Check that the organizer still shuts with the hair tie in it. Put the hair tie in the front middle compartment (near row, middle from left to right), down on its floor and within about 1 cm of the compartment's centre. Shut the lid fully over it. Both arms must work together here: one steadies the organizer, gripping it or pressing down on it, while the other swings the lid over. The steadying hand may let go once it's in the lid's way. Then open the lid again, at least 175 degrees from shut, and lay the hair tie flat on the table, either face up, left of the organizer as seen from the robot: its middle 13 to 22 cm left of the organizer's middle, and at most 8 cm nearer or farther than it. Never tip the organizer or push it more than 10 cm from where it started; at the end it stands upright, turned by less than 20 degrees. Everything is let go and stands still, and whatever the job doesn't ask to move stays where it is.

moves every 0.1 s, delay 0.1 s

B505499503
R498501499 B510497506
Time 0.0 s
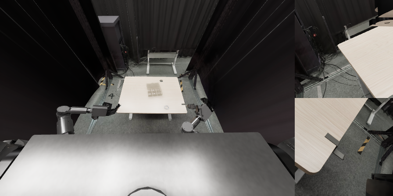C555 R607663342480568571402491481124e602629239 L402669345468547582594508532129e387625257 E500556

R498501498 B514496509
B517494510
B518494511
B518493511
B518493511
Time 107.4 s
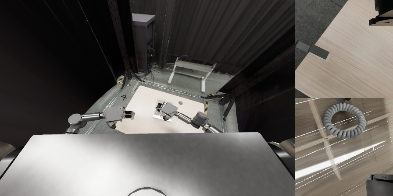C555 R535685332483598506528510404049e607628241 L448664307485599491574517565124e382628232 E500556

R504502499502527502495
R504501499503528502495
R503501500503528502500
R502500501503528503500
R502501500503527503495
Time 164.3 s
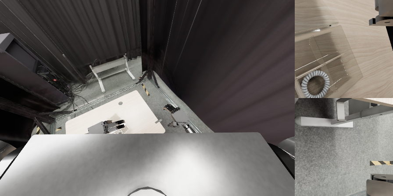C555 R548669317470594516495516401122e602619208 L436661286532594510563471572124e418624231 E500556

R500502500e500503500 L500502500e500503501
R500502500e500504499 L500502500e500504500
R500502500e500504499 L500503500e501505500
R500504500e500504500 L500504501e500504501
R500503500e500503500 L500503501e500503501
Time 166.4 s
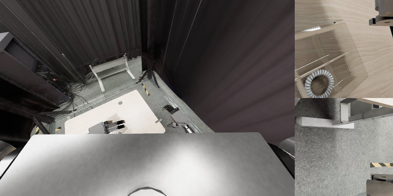C555 R540676316471594517501518402122e599626211 L432670289532594509563472572124e411630232 E500556

R470498484511478495500 L509516510499501500500e485503496
R466499481511475494500 L509516511e482503495
R465499482512474494500 L508516511
R465498482512474494500 L509514509
R465498482512475494500 L508513509
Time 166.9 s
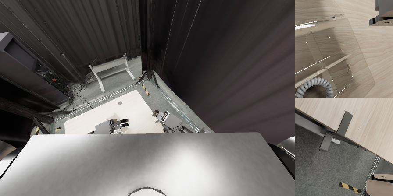C555 R522674306470593523546535419122e609629225 L437678295532594509564472572124e407631233 E500556

R465498482513475494500 L504507505e489501501
R466498482512475494500 Le489501496
R465498482512474494500
R465498483513474494500
R465498483512475494500e482497543
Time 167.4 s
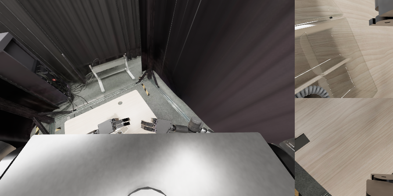C555 R503674296468590529581542460123e608628248 L438680297532594509564472571124e404631234 E500556

R465497483512475495500e476494542
R464497483513475495500 Le491501496
R464497483512475494500 Le490501495
R463496483513475494500
R463496483513474495500
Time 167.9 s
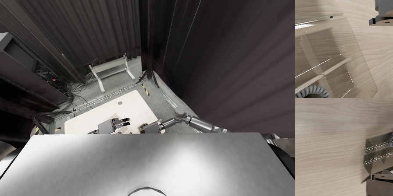C555 R483673285463587533593535511123e591622270 L438680297532594509564472571124e402631232 E500556

R464500483510478496500
R464502481508483496500e440478510
R465508480504491498500e448484496
R466511480 Le492500497
R474509483 Le491500497
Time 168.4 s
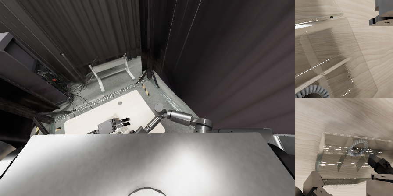C555 R465677275459585532588528539123e565612278 L438680297532594509564472571124e402631232 E500556

R483507488
R491502494e486491499
R498501499
hold
hold
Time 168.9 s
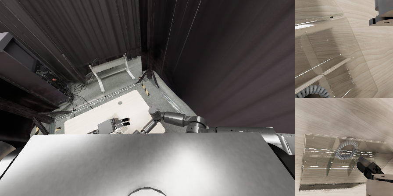C555 R460678272459585533588528538123e555605278 L438679297532594509564472571124e401631231 E500556

hold
hold
hold
R498494505
R496488510
R494481515
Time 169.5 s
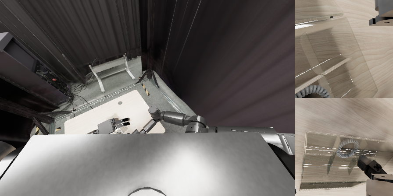C555 R460675274459585532588528539123e555604279 L438679297532594509564472571124e400631231 E500556

R493476519
R494479517e501494507
R495485513e500496505
R498493506
R499498502
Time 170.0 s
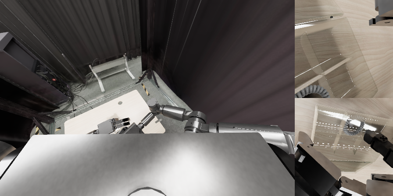C555 R457666282459585533588528539123e554600282 L438679297532594509564472571124e400631231 E500556

hold
hold
hold
hold
L502504502497501501500
L504508505493502502500
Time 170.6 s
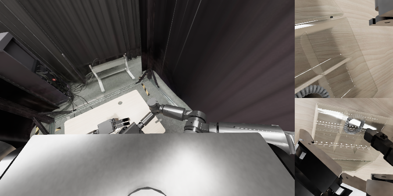C555 R457666281459585533588528538123e553599283 L438680296532595506564474572124e400631231 E500556

L505511507492502503500
L506512508491502504500
L505511507493501503500
L504510507495501502500
L504509505497501501500
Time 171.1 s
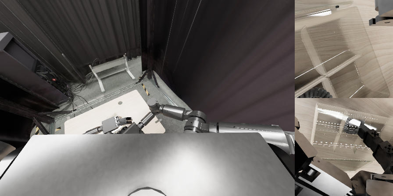C555 R457666281459585533588528538123e553599283 L441686300527596492568487572124e400631235 E500556

L503508504
L502505501
L500501500
hold
hold
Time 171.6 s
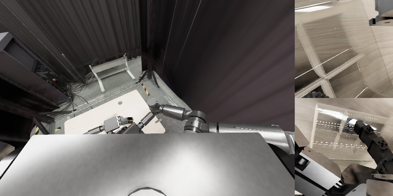C555 R457666281459585533588528538123e553599283 L442688301527596490568488572124e400631238 E500556

L500501502
L500502504
L500504504
L501505502
L501503501
hold
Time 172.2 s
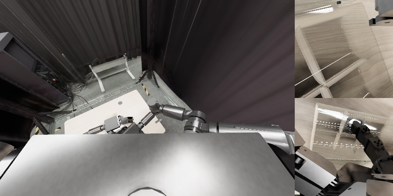C555 R457666281459585533588528538123e553599283 L442689302527596491568488572124e399631240 E500556

hold
hold
L500502500
L500503500
L501503500
L501504500
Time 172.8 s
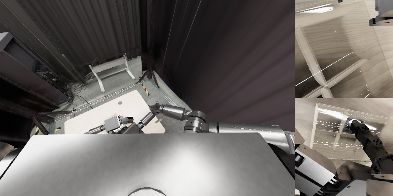C555 R457666281459585533588528538123e553599283 L442690302526596491568488572124e399631241 E500556

L500504500
L500503500
hold
hold
hold
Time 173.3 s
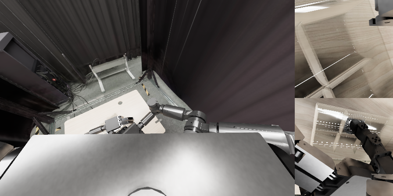C555 R457666281459585533588528538123e553599283 L442691302526596491568488572124e399631242 E500556

hold
L501501501
L501501502
L501501501
L501502501
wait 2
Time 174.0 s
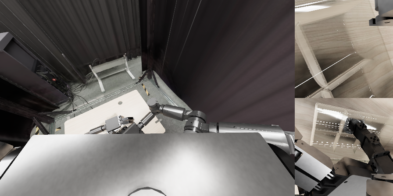C555 R457666281459585533588528538123e553599283 L443692303527596491568488572124e399631242 E500556

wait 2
L501500501
L502499502
L502499502
L503498502
L503497502
L503496502
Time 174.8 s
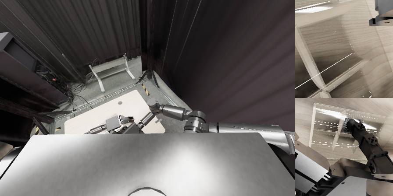C555 R457666281459585533588528538123e553599283 L444691304526596491568488572124e399631242 E500556

L503496502
L503496503
L503496502
L503496502
L501498501
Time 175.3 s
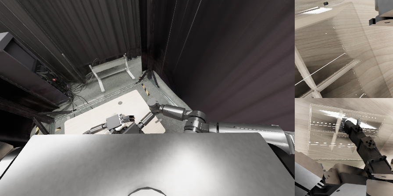C555 R457666281459585533588528538123e553599283 L445688305526596491568488572124e401631242 E500556

hold
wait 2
L499501499499499501494
L498502497498498501494
L497503496498498501495
L496503497498498502493
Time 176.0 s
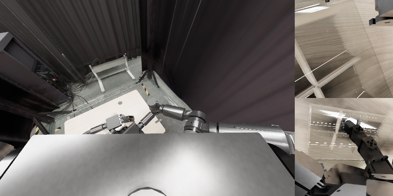C555 R457666281459585533588528538123e553599283 L445689304525596490567490574109e402631240 E500556

L497504497498498502495
L497504497498498501493
L497504498498498501495
L497504497499497501494
L497504497499497501495
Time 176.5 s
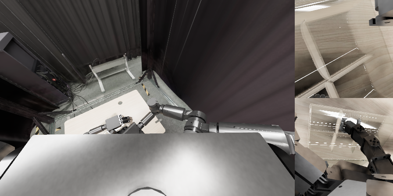C555 R457666281459585533588528538123e553599283 L443691303523597487564495577093e403631237 E500556

L498504497498498501494
L499504499
L500504500
L500505500
L500505500
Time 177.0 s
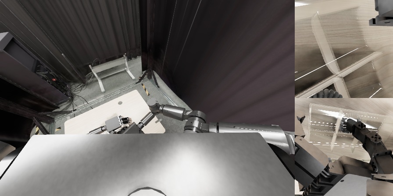C555 R457666281459585533588528538123e553599283 L442693301522596486562497578086e403631235 E500556

L500502500
hold
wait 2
L499501501
L499502501
L499503501500500500495
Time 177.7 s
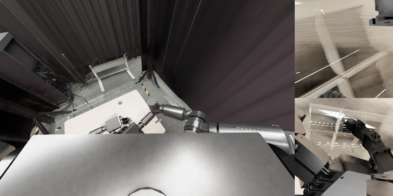C555 R457666281459585533588528538123e553599283 L442694302522596486562497578086e403631236 E500556

L498503501500500500495
L498502500500500500495
L499502499500500500495
L499501500500500500496
hold
